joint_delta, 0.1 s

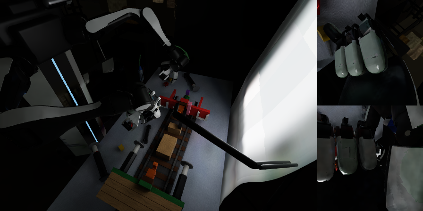R joints 0 -85 80 27 -66 -65, 313 0 171, -92 7 -38, -32 -70 64, 20, tips 39 92 67, 40 46 71, 23 74 8, 39 72 -5, 53 72 -17. L joints 47 -59 91 0 96 -76, 285 472 35, 27 23 -93, -83 55 -11, 38, tips 26 -105 75, 31 -40 76, 20 -74 9, 32 -73 -5, 47 -73 -20. Camera 619 -317 679, -32 60 -73, 88 47 0

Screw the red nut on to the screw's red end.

R500500500500500500480t500500500i500500500m500500500r500500500l500500500 L507492489506500486506t500500500i500500500l500500500
